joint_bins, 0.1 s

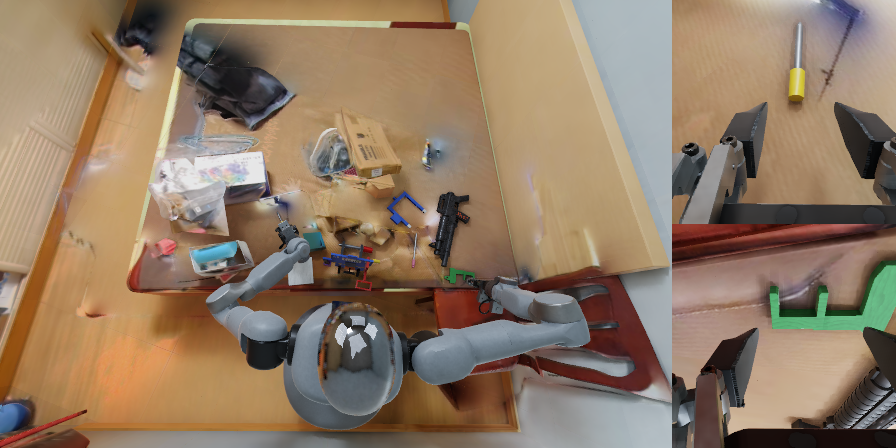R joints 50 18 -156 81 -70 -1 8, 304 -620 76, 32 -3 -95, 5 100 -1, 74. L joints 43 -51 23 -91 -83 0 -69, 495 324 63, 54 38 -75, 58 -81 1, 50. Camera 68 44 1454, 32 2 -95, 8 -100 1

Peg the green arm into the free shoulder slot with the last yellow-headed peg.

112 131 140 122 131 126 129 192 127 128 129 134 129 130 134 95
